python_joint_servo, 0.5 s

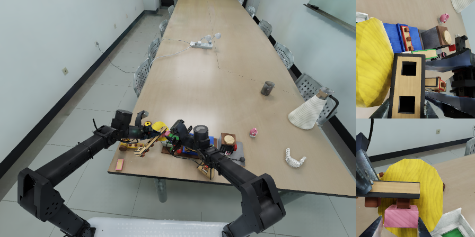R joints 24 92 57 18 -32 -10, 391 -29 200, 51 82 -27, 85 -53 -1, 31. L joints -23 95 80 -22 36 -29, 382 30 218, 34 -79 -50, -37 -61 71, 31. Camera -64 -69 820, 67 0 -74, 2 -100 2
right.servo_j([0.419, 1.600, 0.988, 0.311, -0.563, -0.182])
right.gripper.move(0.031)
left.servo_j([-0.405, 1.662, 1.393, -0.392, 0.631, -0.498])
left.gripper.move(0.031)

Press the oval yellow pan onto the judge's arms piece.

right.servo_j([0.412, 1.601, 1.003, 0.301, -0.571, -0.184])
right.gripper.move(0.000)
left.servo_j([-0.404, 1.663, 1.393, -0.391, 0.631, -0.499])
left.gripper.move(0.000)
